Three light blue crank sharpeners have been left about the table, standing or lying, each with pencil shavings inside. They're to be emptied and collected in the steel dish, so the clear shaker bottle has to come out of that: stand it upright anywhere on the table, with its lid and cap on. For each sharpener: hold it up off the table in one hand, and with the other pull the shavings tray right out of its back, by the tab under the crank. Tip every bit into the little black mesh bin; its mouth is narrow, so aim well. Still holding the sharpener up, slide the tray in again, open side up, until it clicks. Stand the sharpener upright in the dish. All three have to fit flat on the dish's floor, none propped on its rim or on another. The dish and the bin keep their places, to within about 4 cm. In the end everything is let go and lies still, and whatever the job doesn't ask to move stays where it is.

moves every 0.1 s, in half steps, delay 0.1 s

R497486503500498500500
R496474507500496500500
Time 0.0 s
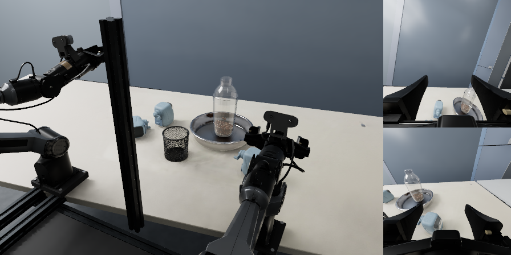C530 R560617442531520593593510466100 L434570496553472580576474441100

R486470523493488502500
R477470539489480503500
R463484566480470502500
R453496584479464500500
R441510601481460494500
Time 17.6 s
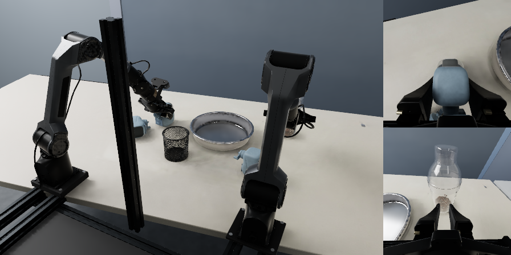C530 R584634501528543586595501469019 L471653537536576554582501443060

hold
hold
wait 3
R485498495498498508500 L501496498
R472494489496496513500 L503494499
R441494481490494524500 L503474499
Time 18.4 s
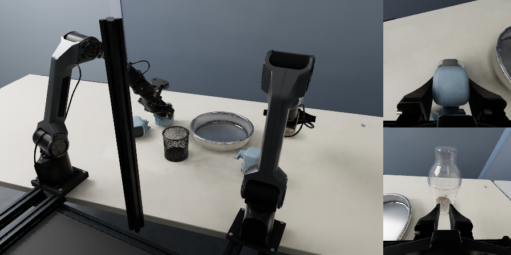C530 R584633501527543586595502469019 L471653537536576554582501443060

R415496477485492535500 L502454501
R378496474479492546500 L500432494489490494490
R357494470475494553500 L503416490483478486490
R343486472473496552500 L509414471464454474490
R341476473474500550500 L511418453450434465490
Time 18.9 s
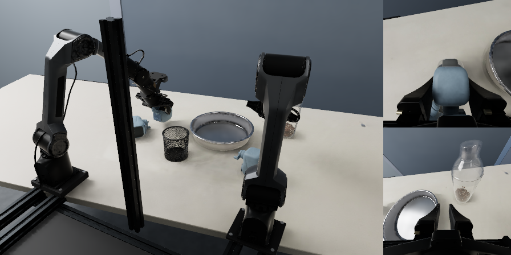C530 R565630497512553584594522473019 L470647535534579551584498447060

R342458482477504545500 L513416426437414459490
R343448484480510542500 L519412407430406457490
R349440486485512535500 L524404398433408460490
R354436485488514532500 L525400399436414465490
R354436484490514531500 L522410410448430473490
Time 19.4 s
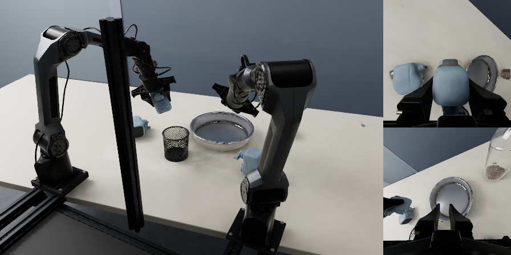C530 R528620493493566575581548466019 L470630520528590534593466513060

R355436482493514529500 L518420424459444479490
R355442480493512529500 L514442443471462485490
R356452478494510527500 L513456458481474488490
R372466481495506523500 L512470474490486493490
R388476484495504517500 L512478487495494494490
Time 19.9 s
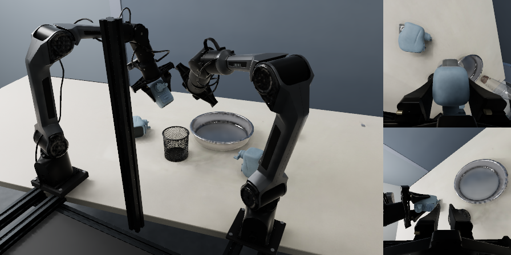C530 R496607490482564575566564460019 L472619507527594523579465551060

R420498500494504511500 L513482493
R447514517496504505500 L512484495
R473526527 L512484495
R485526529 L511484497
R489514522 L509486497
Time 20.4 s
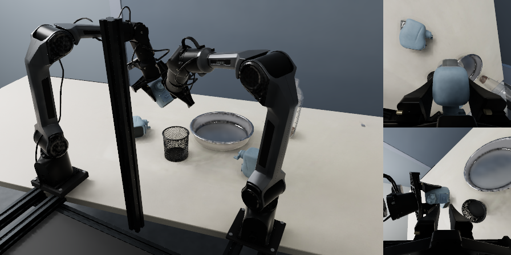C530 R482607490479564573560568458019 L472618507527594522577465553060

R495504515 L507492498
R498500512 L503496497
R501498511
R501498509
R501500509
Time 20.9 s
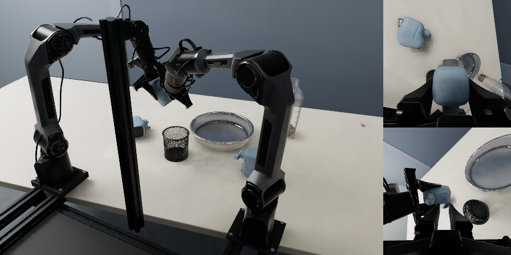C530 R481608491478564573560568458019 L473616506529593522577464553060

R502500507
R503502505
hold
hold
hold
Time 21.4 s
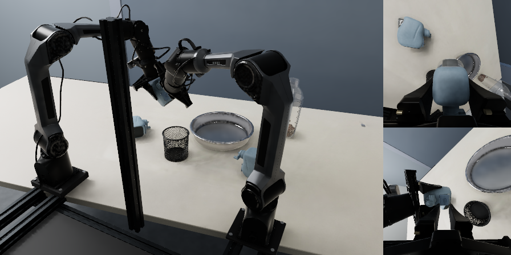C530 R481608492479564574560568458019 L473616506529593522577464553060

hold
R499506502503496503500
R498510508508494509500
R494514511508494509500
R492514512504496508500
R491512514503498505500
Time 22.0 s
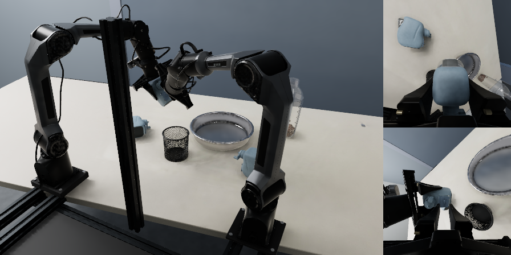C530 R481610494476562575560570461019 L473616506529593522577464553060

R492516512
R493514508
R493510508
R493510510
R493508510
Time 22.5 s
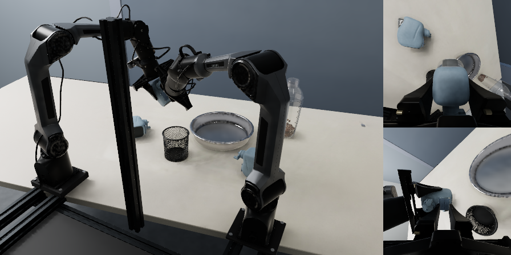C530 R480612496475561575560571463019 L473616506529593522577464553060

R493506510
R491502510
R492500506
R492498504
R495496503
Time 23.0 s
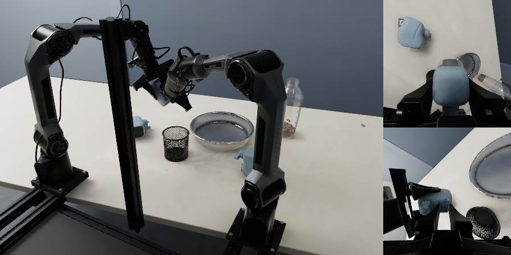C530 R479614498476561575560570462019 L473616506529593522577464553060

R495496503
R493498502
R493498502
R495498503
R496498501
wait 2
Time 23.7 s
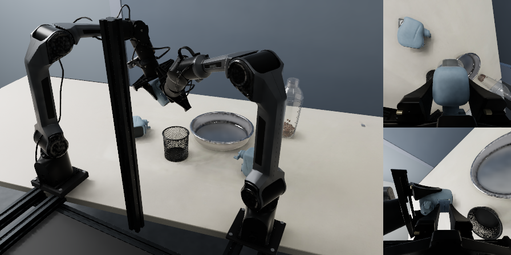C530 R479613498475561575559572462019 L473616506529593522577464553060

hold
hold
R500500500500500500481
R498500499501498503481
R501502498500500500493
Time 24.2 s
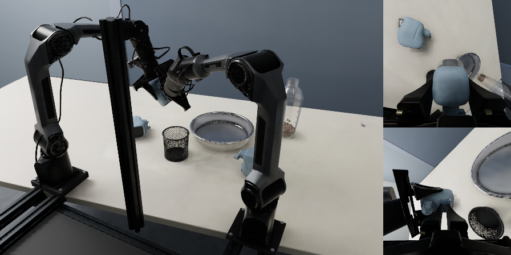C530 R478613499474560576559572463005 L473616506529593522577464553060

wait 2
R500500500498500499500
R501496498 L499502504
R501490496 L498506508
R501484490 L494506511502498501490
R505478485 L493508515
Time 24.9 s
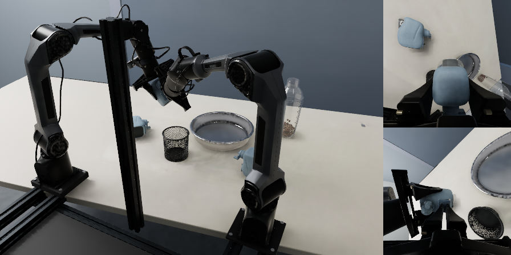C530 R479613499474560575559572463003 L473616506529593522577464553060

R508474475 L494508513
R514468469 L494508513
R516462457 L494510513
R516458448 L490512518
R513466460 L488514519
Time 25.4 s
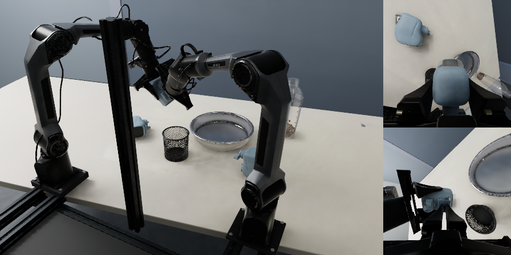C530 R481610495475561575559571462003 L474616506531593522576463553060

R511476464 L492514512499500504490
R511482466499500502497 L494514505
R513482464 L498510499
R510484474 L499504497
R509486478
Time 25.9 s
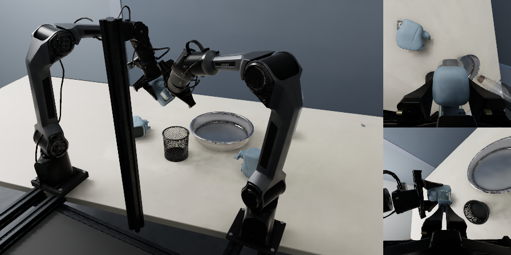C530 R482606489474560576559572464003 L473617508529593523576463553060

R509488478 L501502498
R510488476 L500502500
R512494476
R512496476
R512496476
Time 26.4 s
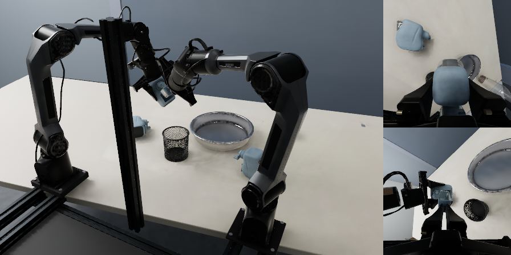C530 R483602487473558577558573465003 L473618508529593522577464553060

R510498480
R507502483
R506504487
R508504488
R507504490
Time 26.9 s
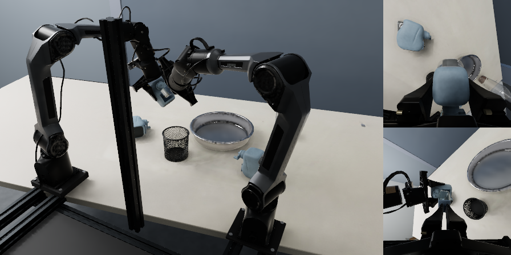C530 R483601485473558577558573465003 L473618508528593522577464553060

R507504490
R505502491
R504502493
R501500496
hold
